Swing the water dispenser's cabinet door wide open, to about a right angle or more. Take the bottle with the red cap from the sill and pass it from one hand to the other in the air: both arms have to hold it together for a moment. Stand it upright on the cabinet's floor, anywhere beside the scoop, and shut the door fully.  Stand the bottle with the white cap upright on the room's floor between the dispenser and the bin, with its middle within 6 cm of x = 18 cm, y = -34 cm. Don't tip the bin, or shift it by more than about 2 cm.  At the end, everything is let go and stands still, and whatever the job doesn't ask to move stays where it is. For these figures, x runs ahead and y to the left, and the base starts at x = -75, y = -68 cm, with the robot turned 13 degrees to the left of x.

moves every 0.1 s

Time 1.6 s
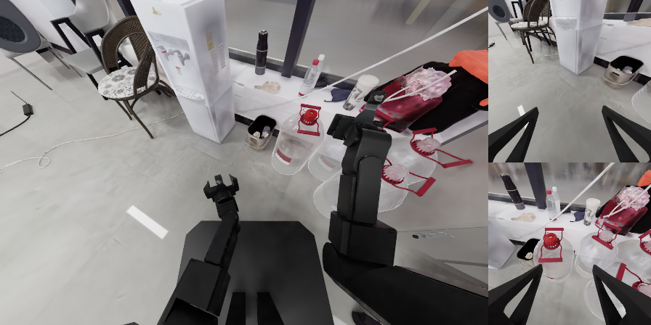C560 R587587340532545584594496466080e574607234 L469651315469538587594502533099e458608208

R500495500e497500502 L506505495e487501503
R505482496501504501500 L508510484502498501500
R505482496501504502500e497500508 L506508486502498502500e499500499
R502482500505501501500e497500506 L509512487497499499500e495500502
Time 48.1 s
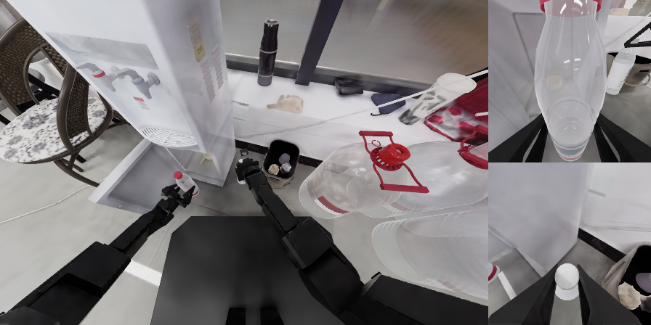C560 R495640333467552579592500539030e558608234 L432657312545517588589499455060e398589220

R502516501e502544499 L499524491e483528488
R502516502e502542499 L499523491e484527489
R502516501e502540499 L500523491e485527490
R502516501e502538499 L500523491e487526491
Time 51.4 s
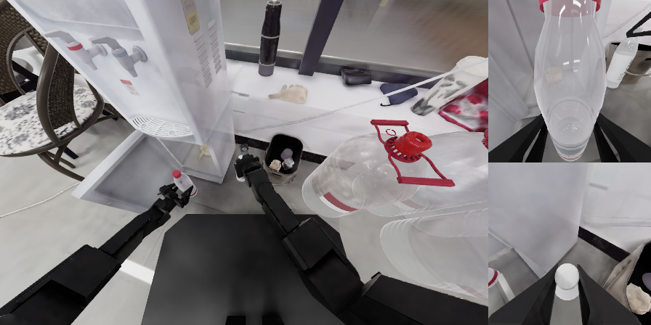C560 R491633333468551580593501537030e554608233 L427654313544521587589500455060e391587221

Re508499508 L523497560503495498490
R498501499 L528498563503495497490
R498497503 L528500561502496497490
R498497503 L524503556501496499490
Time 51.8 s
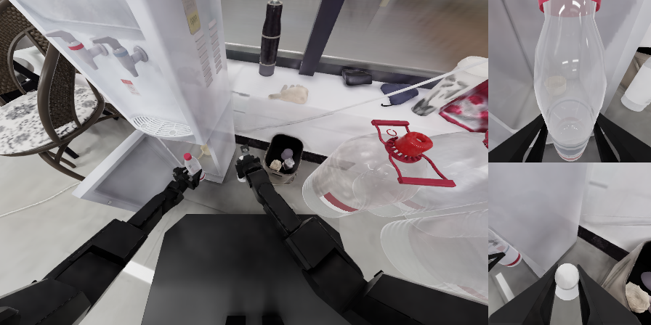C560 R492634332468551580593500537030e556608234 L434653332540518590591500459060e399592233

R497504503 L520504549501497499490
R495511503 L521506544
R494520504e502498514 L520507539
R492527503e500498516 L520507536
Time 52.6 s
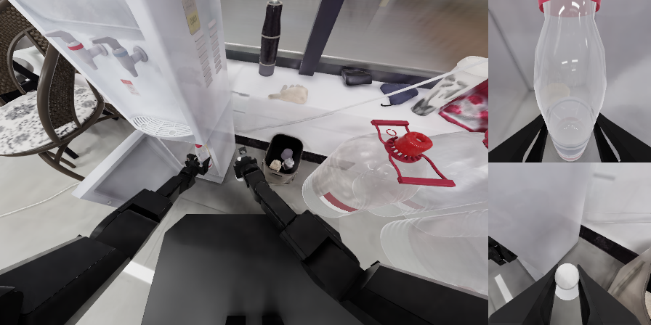C560 R489641336467549581593500538030e556607240 L441659353537518591593501462060e412594257

R500517499 L512507510
R499516498 L513506510
R499514498 L512503510
R498511499e502499508 L512505507
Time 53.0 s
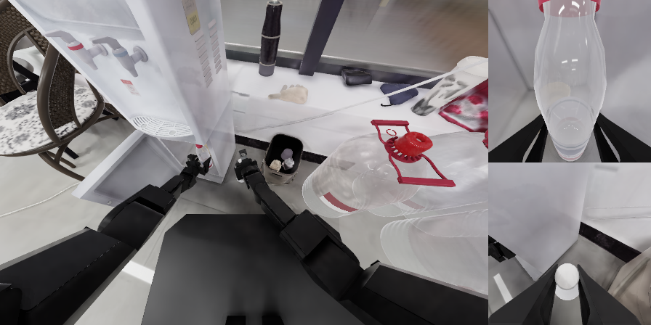C560 R490645336467549580592499538030e556607240 L441661355537517591593501462060e415593262

R498508499e502499508 L512505505
R498505499 L512504504
R503507499 L513504502
R503507498 L513504502
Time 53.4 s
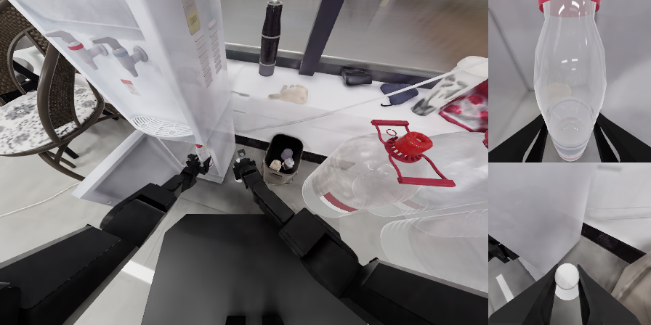C560 R488645336466549580592501538030e556607242 L441661355537516592593501462060e416592264

R503507498 L512504502
R503506499 L513504502
R502505499 L511503501
R502504500 L510504500
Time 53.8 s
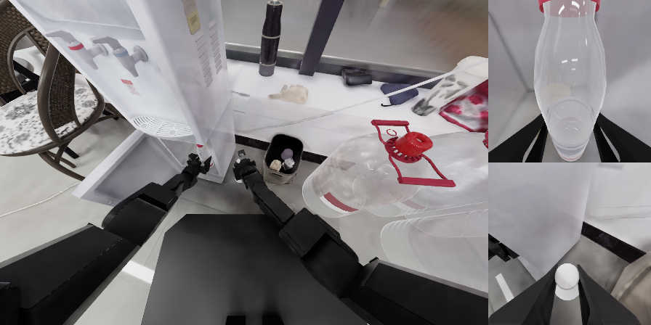C560 R488645335466550580592501538030e556607242 L442661356537516592593501463060e417592264

R502504499 L508503499
R502504499 L506503499
R502504499 L503502499
R502504499 L501502499
R502504499 L501502499
R502504499
R502503499
R502503499
R502503499
R501503499
R501503499
R501503500
R501503500
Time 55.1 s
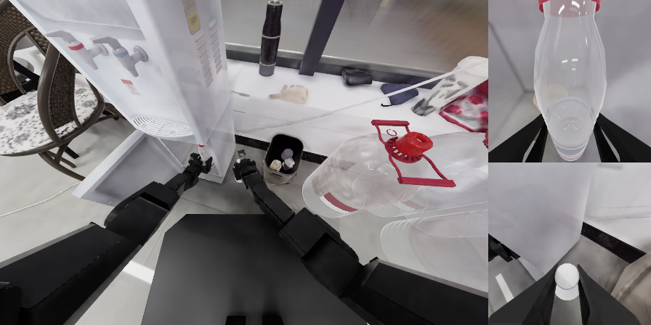C560 R488645336466549580592501538030e556607242 L444662356537516591593500462060e418592265

R501502500499501499532 L500501499500499500522
R501503499499500499532 L500501500500499500522
R500502499500500500527 L501501499500500499519
R496495501501500501508
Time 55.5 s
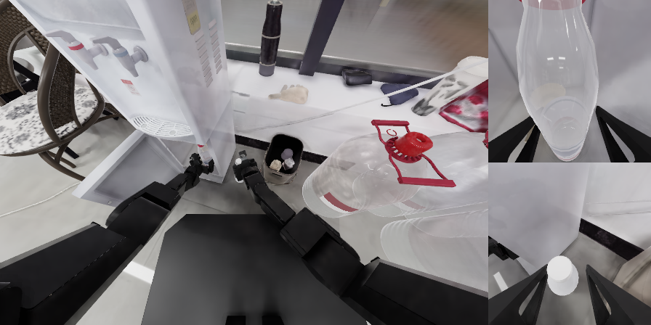C560 R490648335468551580593499538059e557607242 L445662356538517591592499462080e419593265

R494493501 L495499500
R494492501 L496498501
R496494501 L496498501
R496494502 L496499500
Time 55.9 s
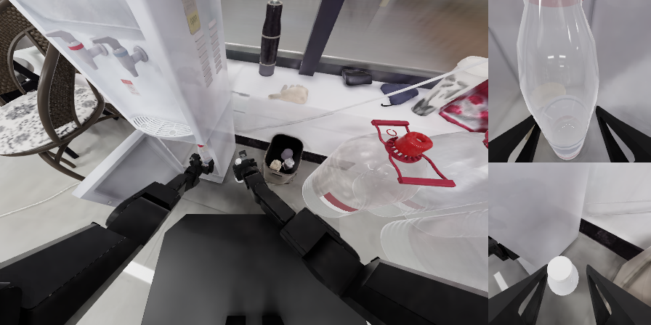C560 R490648335468552580593499538060e557607242 L445663356538517591592499462080e419593265

R497496501 L497499500
R499493496 L496499494
R501490491 L494498489
R507483480 L485496476
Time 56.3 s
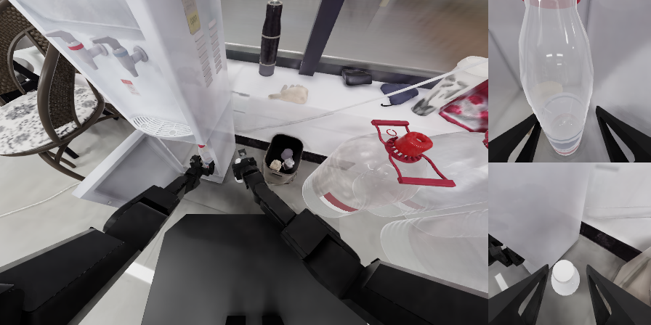C560 R489643334468551580593500537060e558607240 L446663352538517591592499461080e416594260

R513480470 L479495467
R522473466501501500500 L476489460
R526467467 L477484461
R527459469502502501500 L478473462502501501500
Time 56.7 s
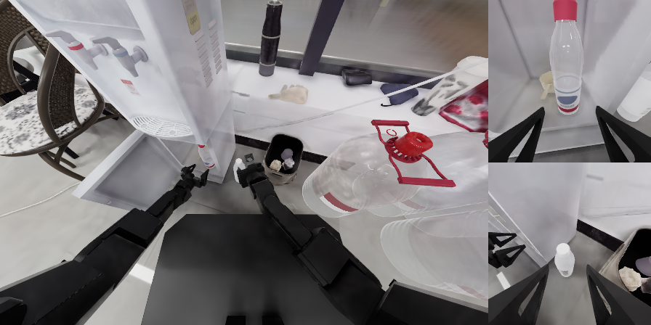C560 R496635323469552580593501536060e564608229 L438662337537519591593498462080e407596243

R531456470502504500500 L476468462
R530457472502504501500 L476464462502502500500
R529459473502503501500 L477466463500502501500
R526467478502503500500 L482469471
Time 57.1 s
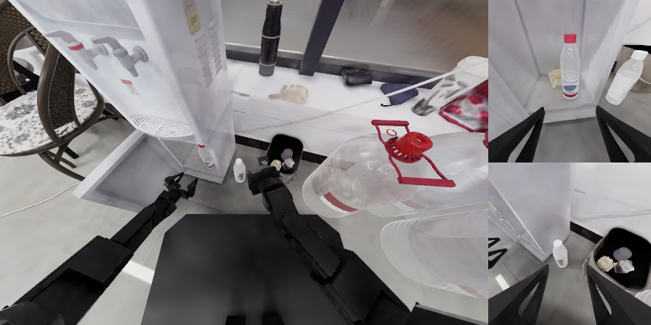C560 R507618310473551582595500531060e573606218 L428652319538522590592499461080e393589222

R522472482502502500500 L486474477
R516483489 L491482487
R513489493501502500500 L493487492
R510497497 L494492498
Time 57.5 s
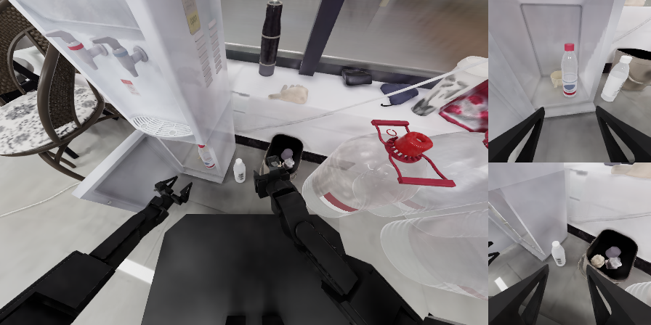C560 R511611306474550583596501529060e576605213 L425647312539521590592499460080e389584215

R506501498 L495494502
R505503499 L495496503
R505503500 L495496503
R505503500 L495496503
R505503500 L495496503
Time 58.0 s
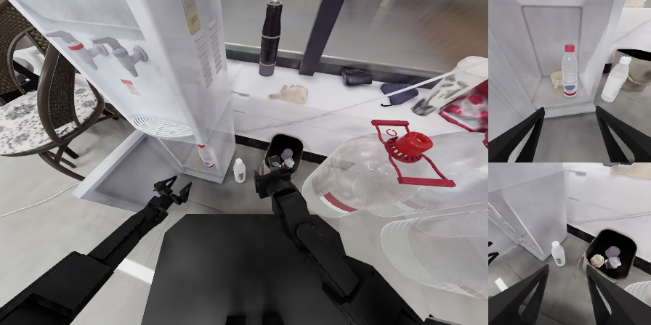C560 R512610306475550583596501529060e576605213 L425646312539520590592499460080e388584215

R504503499 L496497502
R503502499 L498499501
hold
hold
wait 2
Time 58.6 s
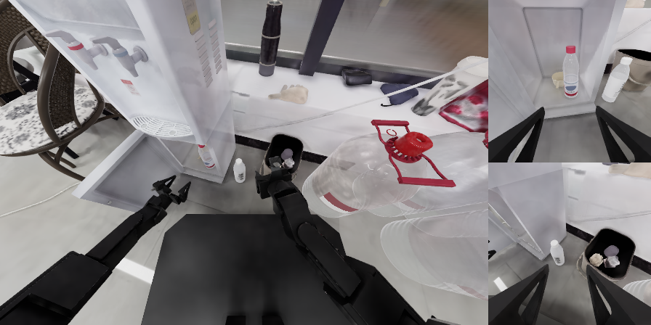C560 R513611305475550583596500528060e577604213 L424645313539520590592499460080e388583215

L496499495499500500460
L492497491499500500460
L481494476500500501460
L474492465500500500460
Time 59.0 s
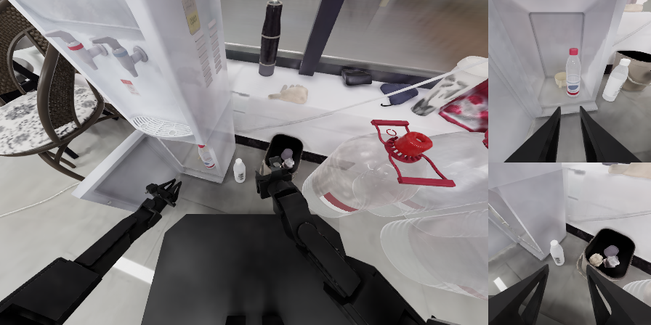C560 R513611305475550583596500528060e577604213 L420643310538519590592499461029e385580212

L467491456498501501471
L464488455499501501488
L464485455
L465488454
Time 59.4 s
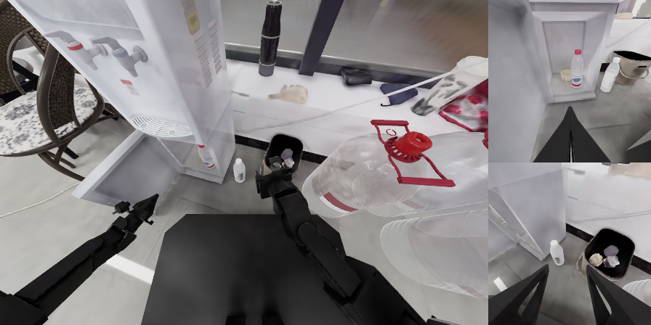C560 R513611305475550583596500528060e577604213 L404637290538519590592499461000e376565201

L465488453
L464489453
L459489458e489468487
L453490462e490471492
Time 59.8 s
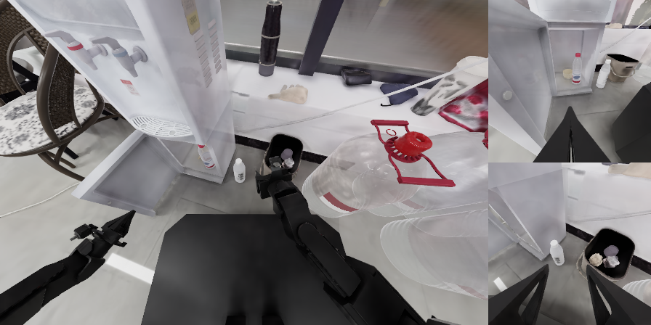C560 R513611305475550583596500528060e577604213 L393631275541518590591497459000e371552196

L442492475498498503500
L437494485497499503500
L434494502498498504500
L433497512498498504500
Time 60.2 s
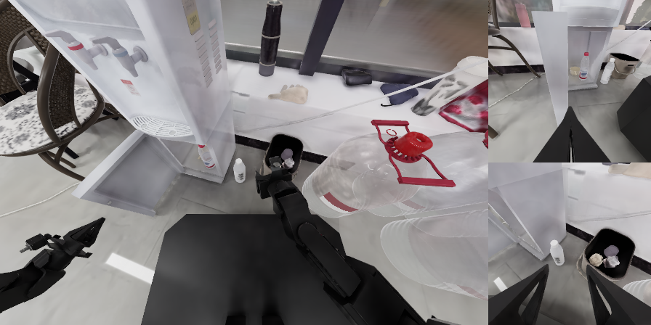C560 R513611305475550583596500528060e577604213 L370625269541519589591496459000e366544201

L444495522500498503500
L452498522499498505500
L473499524499498503500
L486499532500497502500
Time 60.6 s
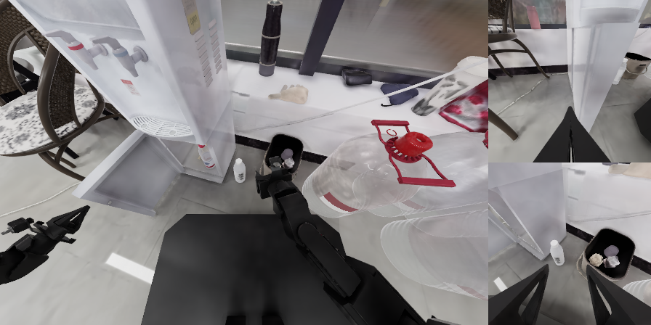C560 R513611305475550583596500528060e577604213 L356624278539521590592499460000e365546210

L504497535
L512497536
L527497522
L537493513503500498500
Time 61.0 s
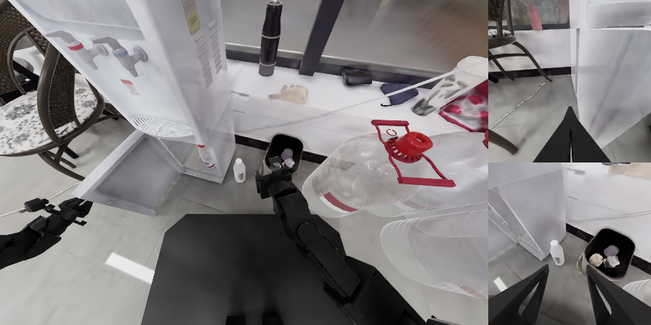C560 R513611305475550583596500528060e577604212 L360621292536521591593502463000e365547211

L550495495501500497500
L558498482
L566495482500500496500e511501460
L569493486501499495500e515509458
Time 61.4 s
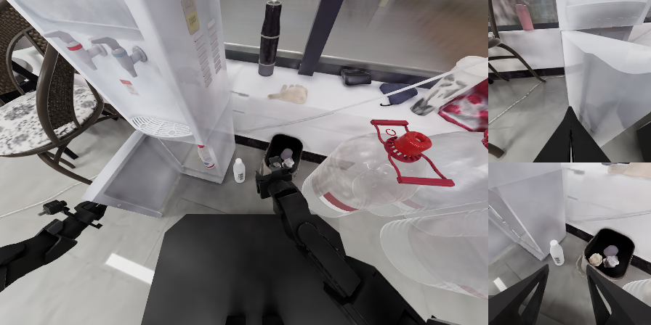C560 R513611305475550583596500528060e577604213 L378619288533524591594502465000e366544201

L568490490503497495500
L566490493502498496500
L565487501502498496500
L564488504502497496500
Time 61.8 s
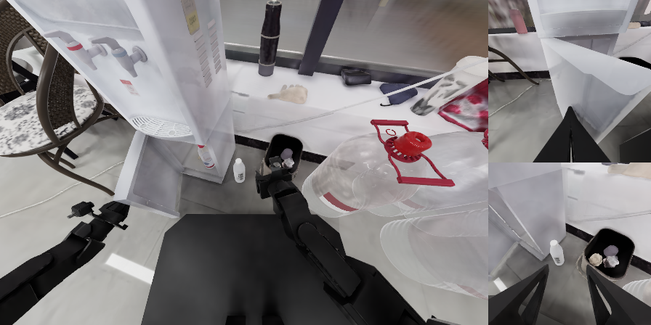C560 R513611305475550583596500528060e577604213 L400616287529523593595503470000e372550190

L564488509502497496500
L564489514502497495500
L561486526504497496500
L558488531504497496500e533554504
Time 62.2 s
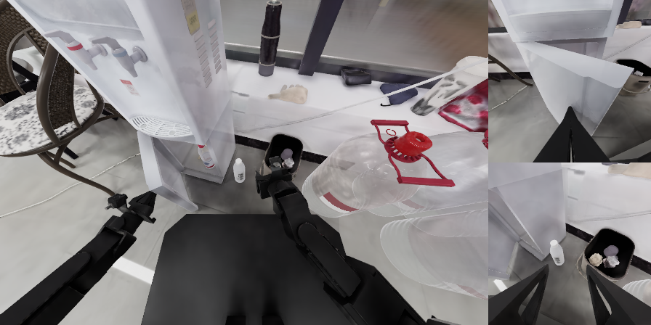C560 R513611305475550583596500528060e577604213 L421614292524525594597502474000e380563188

L555490535504497495500e536557512
L551492538504496496500
L546494543503497497500
L543495546503497496500
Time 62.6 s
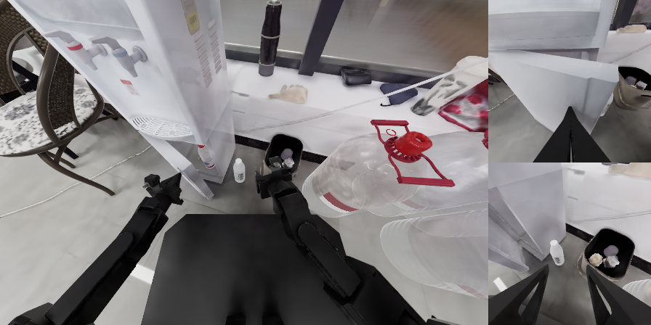C560 R513611305475550583596500528060e577604213 L438612307520523595598501479000e392582195

L534496543503497497500
L528500538502497497500
L518505527
L514505521
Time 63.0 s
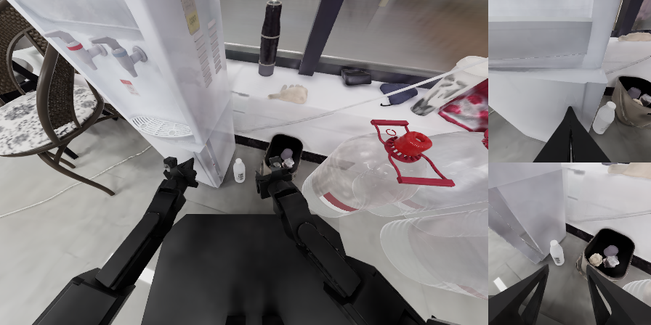C560 R513611305475550583596500528060e577604213 L447610318518520596598500482000e401592205

L509506516
L509504515
L509504514
L509503515
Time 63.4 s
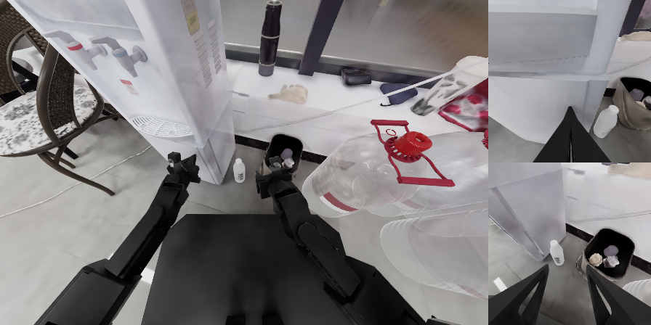C560 R513611305475550583596500528060e577604213 L448611323518521596598500482000e402594210

L508503513
L508503511e513510508
L508504507e512508505
L505504506
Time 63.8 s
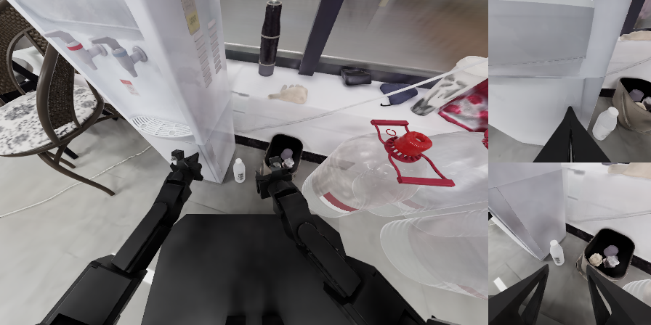C560 R513611305475550583596500528060e577604213 L450611325519521596598500481000e404595211

L502502506
L502501506
L503501505
L503501505
L502501505
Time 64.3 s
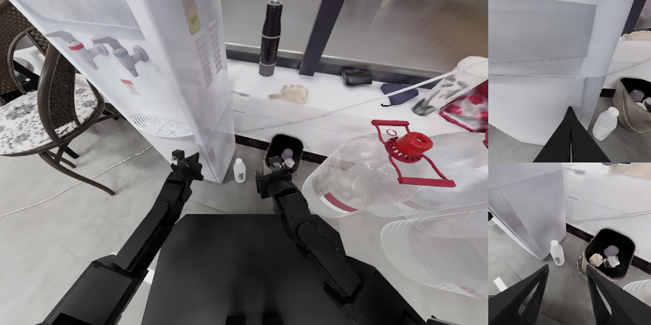C560 R513611305475550583596500528060e577604213 L450611325518521596598500481000e405596211

L501501505
L501501506
L501501507
L502501508
L502501510
L500500500
hold
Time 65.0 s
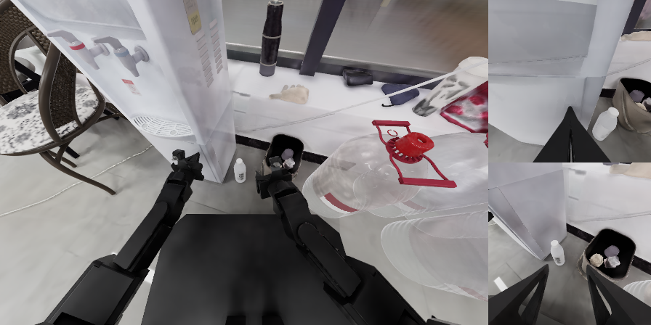C560 R513611305475550583596500528060e577604212 L450611325518521596598499481000e405595211

L500500499
hold
L500500498
L500500496
L500500496
L500500497
L497500493
L496499489
L491499477
L489500468498501500500
L487500467
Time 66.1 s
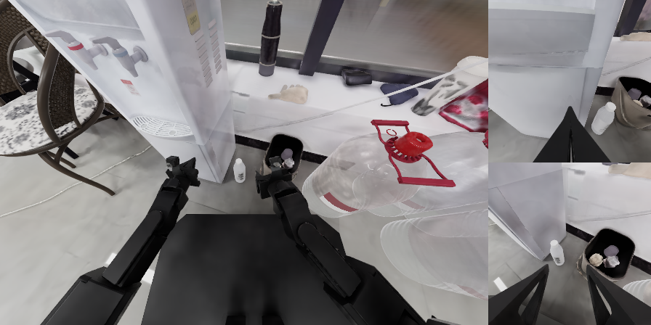C560 R513611305475550583596500528060e577604213 L447611318517521596598498483000e403593205

L488497472
L493496480
L495499485
L497499491
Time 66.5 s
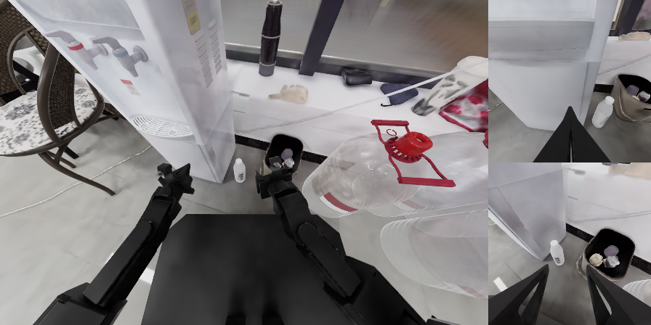C560 R513611305475550583596500528060e577604213 L444610312517521596598499483000e400589199

L499499494
L500500495
L500500495
L500500495
L500500495
